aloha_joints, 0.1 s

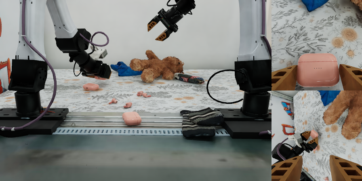R joints 22 101 85 -32 -31 42, 401 -51 221, 34 69 -64, 0 -68 -74, 39. L joints -13 104 41 22 12 10, 409 177 38, 67 -37 -64, -46 -89 3, 60. Camera -617 -5 263, 96 3 -27, 3 -100 0
[-0.230, 1.808, 0.711, 0.380, 0.216, 0.168, 0.65, 0.389, 1.754, 1.481, -0.566, -0.542, 0.738, 0.42]

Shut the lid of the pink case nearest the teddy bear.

[-0.223, 1.814, 0.742, 0.344, 0.211, 0.182, 0.54, 0.389, 1.755, 1.481, -0.566, -0.542, 0.738, 0.42]
